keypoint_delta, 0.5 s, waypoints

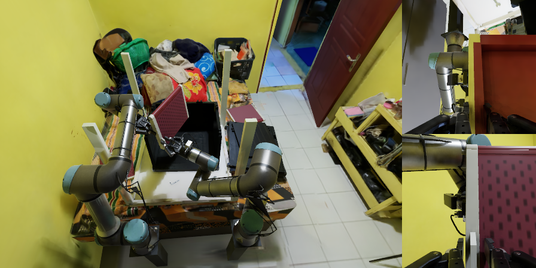R -206 867 699, -89 -11 44, 44 0 90, 32. L -250 810 718, 86 30 -41, 44 0 90, 22. Camera 1328, 0 76 65, 100 0 0

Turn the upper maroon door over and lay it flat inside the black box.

R499498500514503529486503471 L500500500491500481510500520
